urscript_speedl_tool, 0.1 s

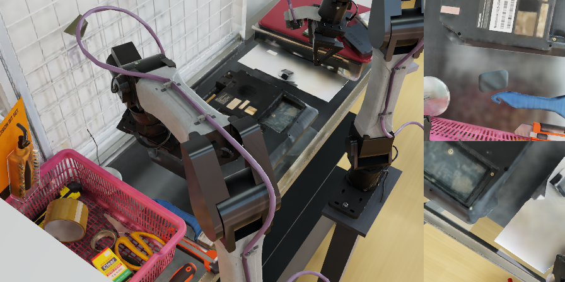R 243 687 935, -20 98 -3, 4 4 100, 89. L -103 682 636, 6 92 38, 88 13 -46, 88. Camera 875, -1 73 68, 100 1 0

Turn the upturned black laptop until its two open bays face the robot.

speedl(in_tool([-0.002, -0.003, -0.001, 0.00, 0.00, 0.00]), a=5) # right
rq_move(0) # right
speedl(in_tool([0.000, 0.003, 0.001, -0.02, -0.01, -0.04]), a=5) # left
rq_move(0) # left
